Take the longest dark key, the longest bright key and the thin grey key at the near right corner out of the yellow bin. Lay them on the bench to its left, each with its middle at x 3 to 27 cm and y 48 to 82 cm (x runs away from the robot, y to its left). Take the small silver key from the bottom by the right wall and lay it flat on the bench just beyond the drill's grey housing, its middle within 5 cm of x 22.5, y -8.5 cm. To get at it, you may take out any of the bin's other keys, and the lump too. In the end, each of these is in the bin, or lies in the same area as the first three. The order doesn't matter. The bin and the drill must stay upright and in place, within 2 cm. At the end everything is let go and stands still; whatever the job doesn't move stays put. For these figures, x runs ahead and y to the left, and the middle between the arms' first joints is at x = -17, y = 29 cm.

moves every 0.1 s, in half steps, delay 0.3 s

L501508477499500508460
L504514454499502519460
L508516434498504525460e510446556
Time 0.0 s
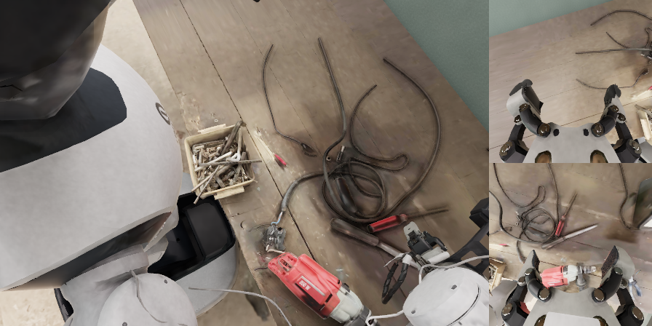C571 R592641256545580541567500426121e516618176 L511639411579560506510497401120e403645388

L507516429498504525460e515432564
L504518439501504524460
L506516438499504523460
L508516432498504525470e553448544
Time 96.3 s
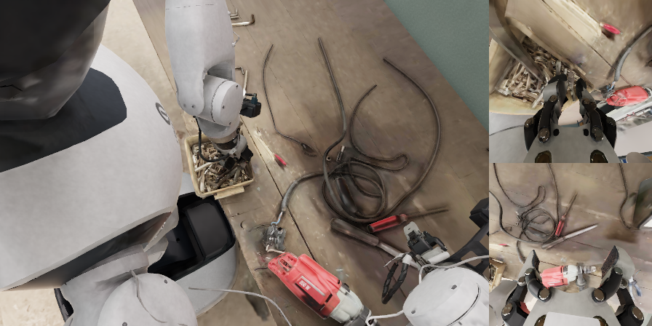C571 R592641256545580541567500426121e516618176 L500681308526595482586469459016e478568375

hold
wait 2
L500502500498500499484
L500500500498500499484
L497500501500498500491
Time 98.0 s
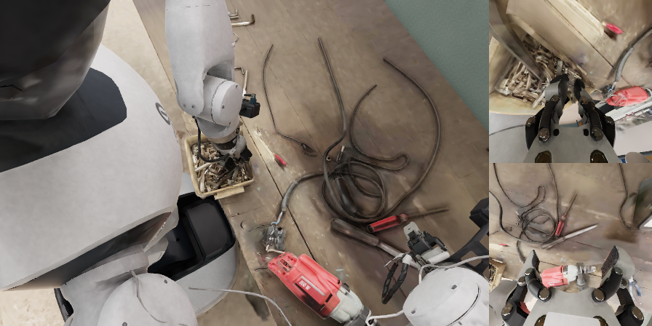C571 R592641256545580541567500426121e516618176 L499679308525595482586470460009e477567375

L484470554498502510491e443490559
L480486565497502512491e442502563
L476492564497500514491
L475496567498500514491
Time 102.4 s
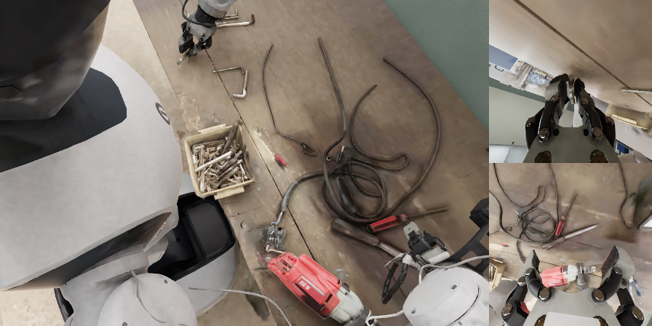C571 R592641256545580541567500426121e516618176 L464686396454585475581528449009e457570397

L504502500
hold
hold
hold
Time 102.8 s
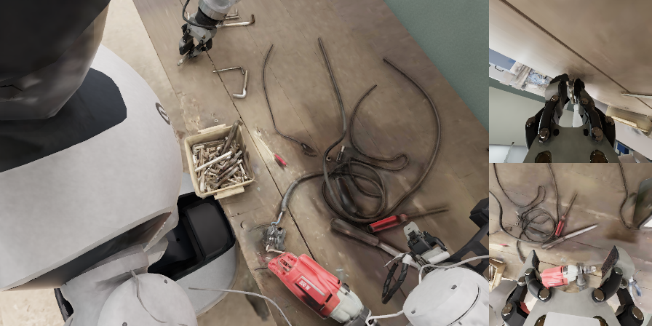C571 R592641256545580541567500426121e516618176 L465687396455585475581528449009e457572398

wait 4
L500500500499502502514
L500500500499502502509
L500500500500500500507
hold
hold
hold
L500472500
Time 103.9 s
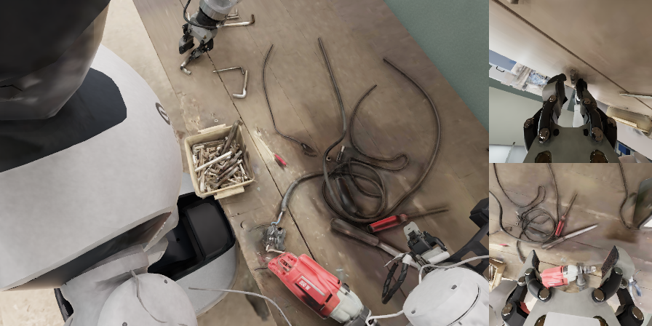C571 R592641256545580541567500426121e516618176 L465687396454585475581528448018e458571397

L500444500
L502416494501502498500
L504400484502504496500
L514428460501508492500
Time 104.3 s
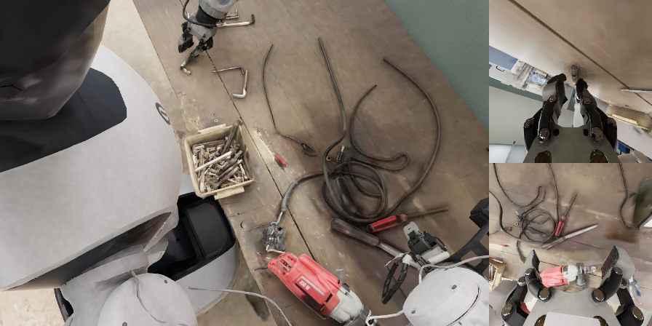C571 R592641256545580541567500426121e516618176 L465682396454585475581528448018e456567396

L520464441501512487500
L518482430501514487500
L518490430501514487500
L518496430500514489500
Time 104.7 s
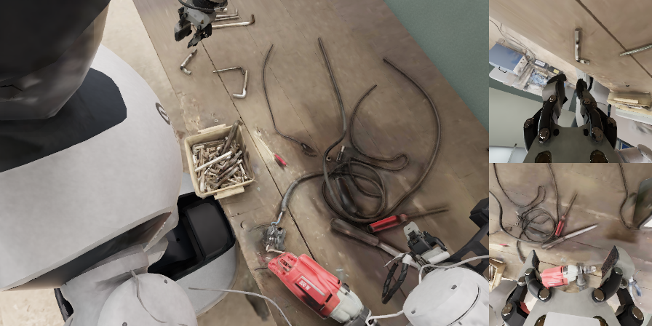C571 R592641256545580541567500426121e516618176 L466669390456587477580526445018e451557394

L519500428500514489500
L512500455499510491500
L512500455499510491500e520480472
L517500442500512489500e527476461
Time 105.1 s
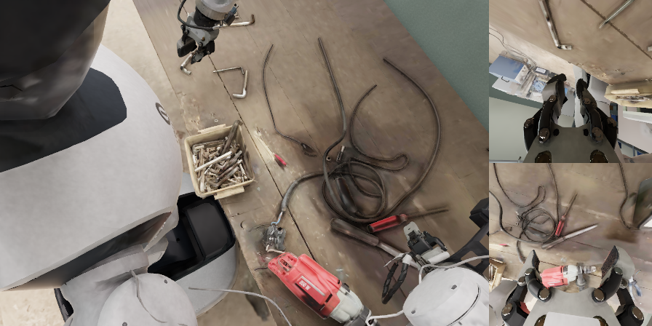C571 R592641256545580541567500426121e516618176 L470668374463591482576519438018e450552391

L515500433502516490500
L509500456500510494500
L509500456500510494500
L515502441502510490500e525484465
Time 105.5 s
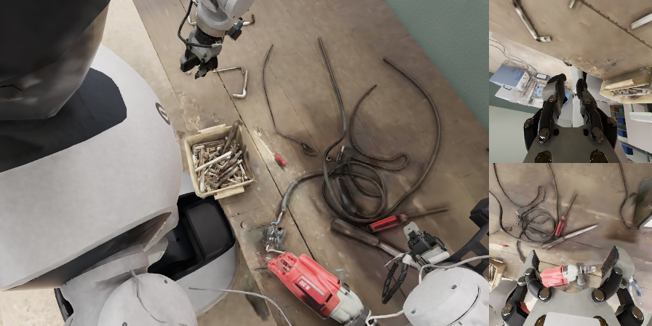C571 R592641256545580541567500426121e516618176 L473668363468594485572513432018e453550386

L517502427501514487500e532482455
L510500459501512492500
L511500457500510494500
L517502442500512489500
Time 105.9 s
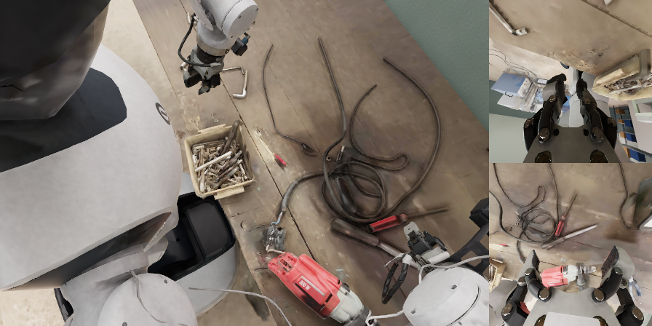C571 R592641256545580541567500426121e516618176 L476668352474596487568509428018e457548382

L516502429501516487500
L507500455500510494500e520490463
L510500454500510494500e521490459
L516502444502512490500
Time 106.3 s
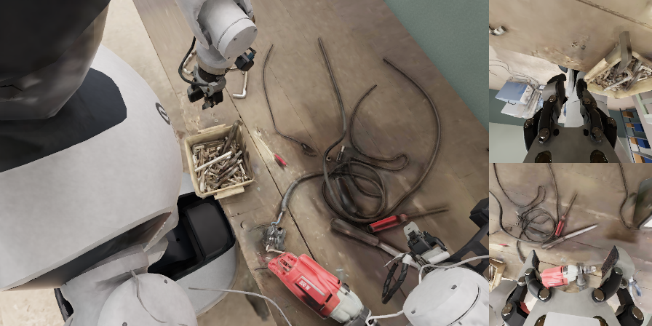C571 R592641256545580541567500426121e516618176 L478668343479597489564505423018e461547377

L519502428501514487500
L510502454499510493500
L509502456499510493500
L513502447501510492500
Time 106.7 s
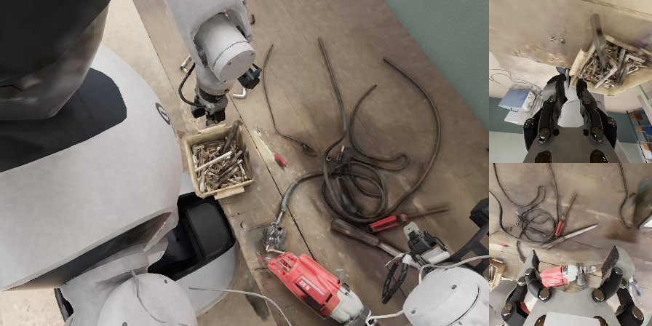C571 R592641256545580541567500426121e516618176 L482669331486599491558501418018e466546368

L515502443502512490500
L512502455501510492500
L507500473500506496500
L507506479500504496500
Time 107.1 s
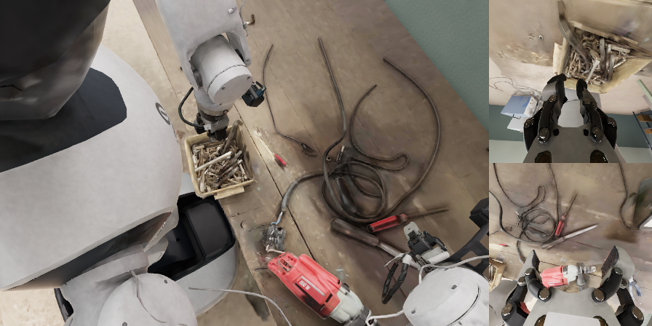C571 R592641256545580541567500426121e516618176 L484669321491599493552499415018e469546362

L506512481
L503514482499504497500
L503512486
L503508488
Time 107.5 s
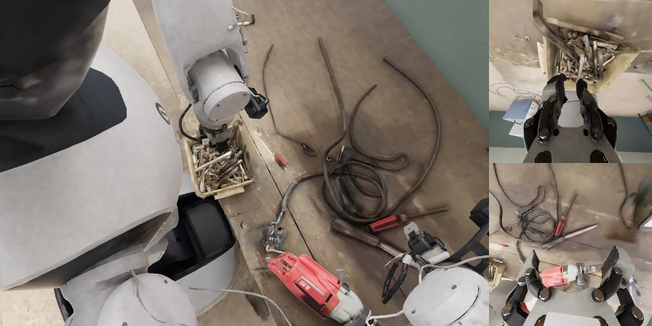C571 R592641256545580541567500426121e516618176 L485670316493600493549497413018e472546358

L503508488501502498500
L502508490
L502508490501502498500
L502506490
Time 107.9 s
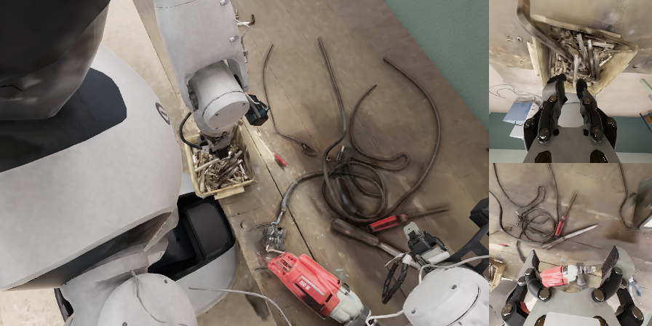C571 R592641256545580541567500426121e516618176 L485672314494600493548496412018e473548356

L501504492
L502502496
hold
hold
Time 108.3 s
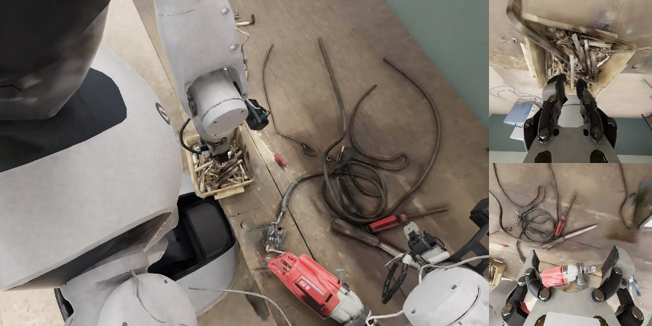C571 R592641256545580541567500426121e516618176 L485673313495600493547496412018e475549354

hold
L500506500498502499500
L500508500
L499510502
L499512502
L499512502
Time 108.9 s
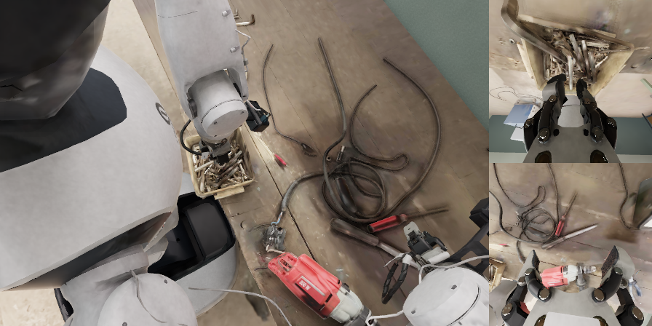C571 R592641256545580541567500426121e516618176 L486674312496600492546495412018e475549354

L499512502
L499510502
L499512502
L499512502
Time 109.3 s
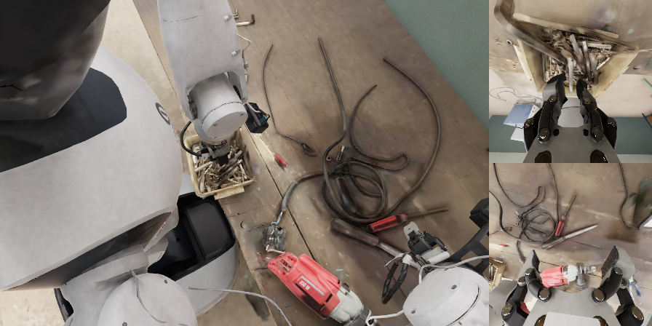C571 R592641256545580541567500426121e516618176 L485676312495600492546495412018e476551354

L499510502
L499510502
L499512502
L499512502
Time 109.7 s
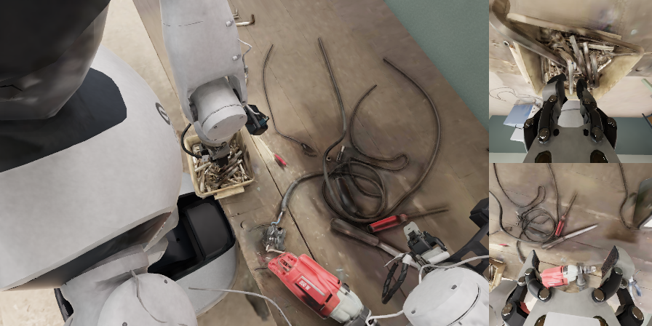C571 R592641256545580541567500426121e516618176 L485678312495600492546495412018e478552353

L501506503
hold
hold
hold
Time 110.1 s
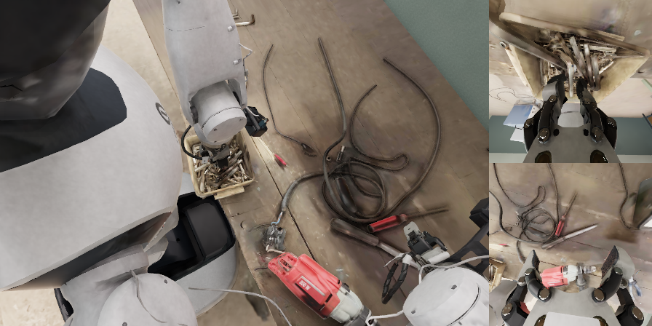C571 R592641256545580541567500426121e516618176 L485680312495600492546495412018e479553353

hold
L499500502500502500481
L499500502500502500481
L500500500500500500491
L500500500500500500491
L500500500500500500491
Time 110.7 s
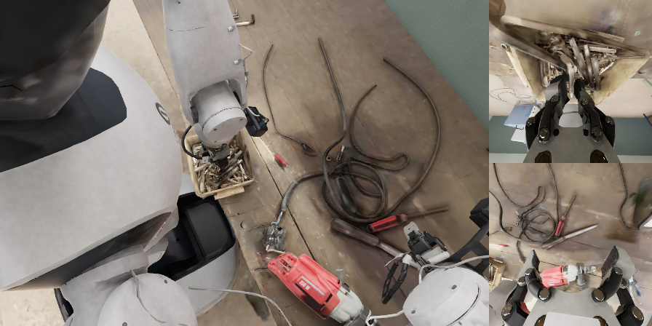C571 R592641256545580541567500426121e516618176 L485680312496600493546495411009e478553353

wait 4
L500476500
L500450500
L501432509
L499428519503502499491
L495454543505504498491
L494480562505506498491
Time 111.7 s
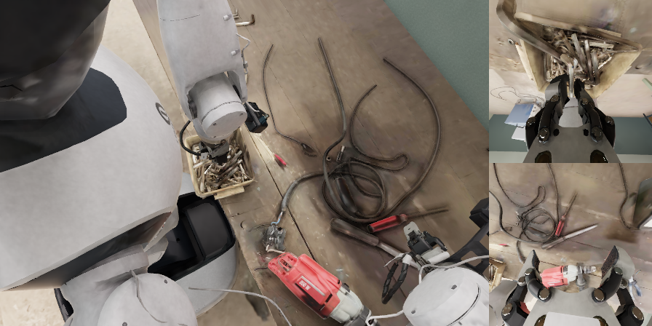C571 R592641256545580541567500426121e516618176 L485672313495600493546496411009e474548356

L486494570504504500491
L486496570504504500491
L486498572506506502491
L487498573506504502491
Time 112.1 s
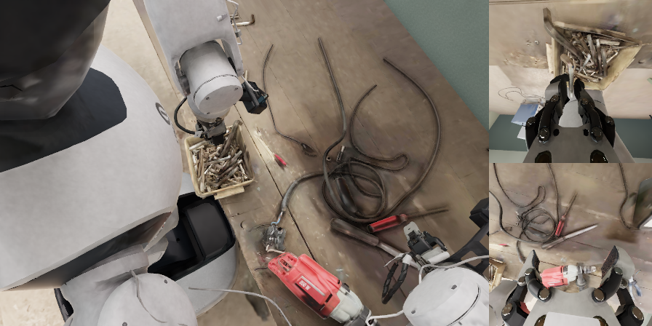C571 R592641256545580541567500426121e516618176 L483666324496600496542499409009e466542362

L487498573504504500491
L486500572504504500491
L486500572506504500491
L486500572506504500491
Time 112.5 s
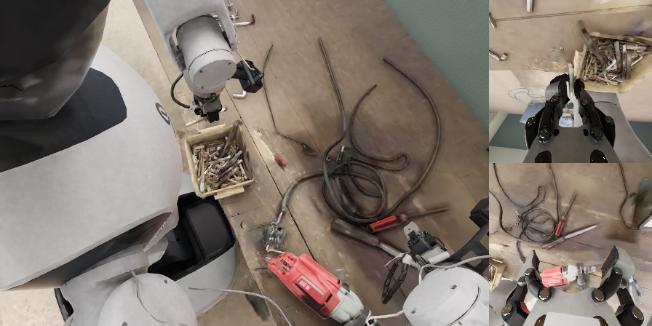C571 R592641256545580541567500426121e516618176 L481665339495600500538502407009e460541368

L486498572504504500491e464498535
L484498571504504502491e464500535
L484500571504504502491
L484500571506504500491
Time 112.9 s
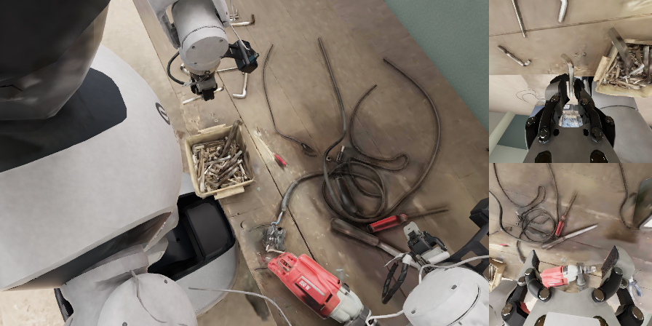C571 R592641256545580541567500426121e516618176 L478666353495600505533506406009e454539373

L484498571506504500491
L482498570506504500491
L483500573506504500491e466500520
L481500572504504500491e467502521
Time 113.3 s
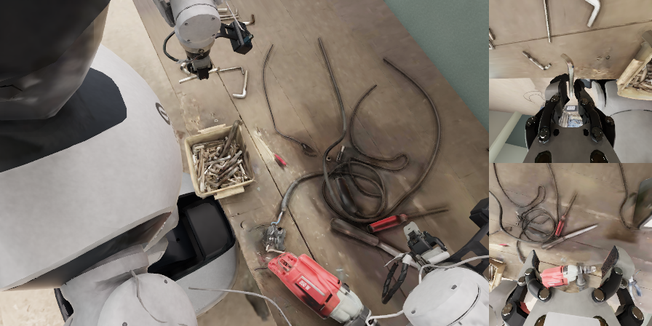C571 R592641256545580541567500426121e516618176 L475666368495600508529509405009e447539377

L482500570504502500491
L481498572506504500491
L481498572506504500491
L479498571506504500491
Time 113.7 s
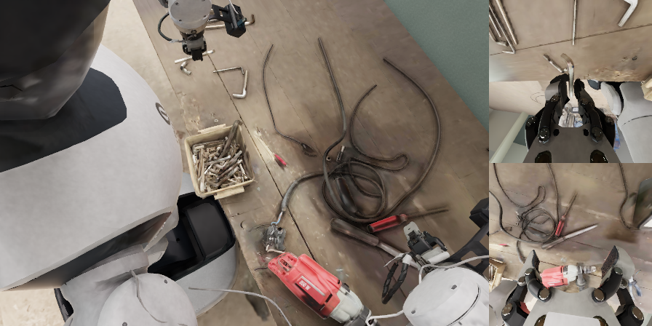C571 R592641256545580541567500426121e516618176 L471666382495599512525513404009e442538380

L479498573504504500491e473502513
L479498571504504500491e474504515
L482510570506502500491
L482520570506504500491
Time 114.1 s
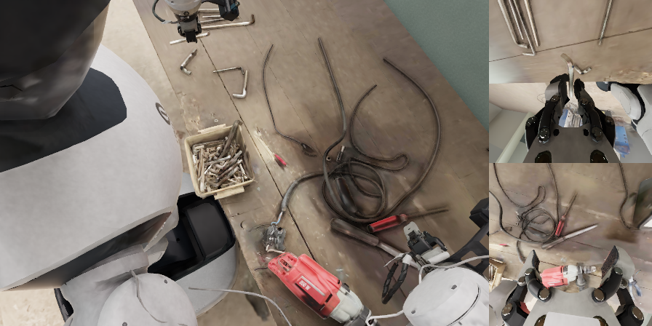C571 R592641256545580541567500426121e516618176 L468666394496599516521517404009e439538381

L480524563504504500491
L485542541
L491554522
L493554512501502503491
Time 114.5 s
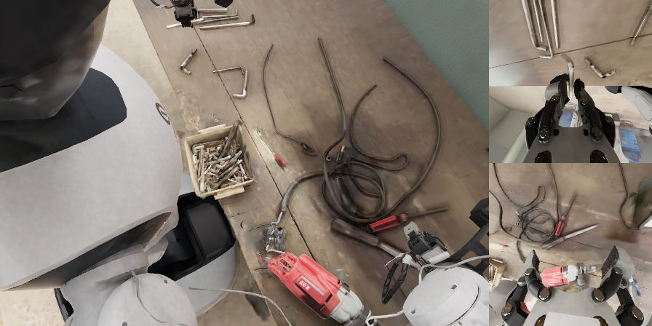C571 R592641256545580541567500426121e516618176 L464669410497598520517521404009e438541385

L496542509
L500534504e507530525
L502528501e502526520
L503524499
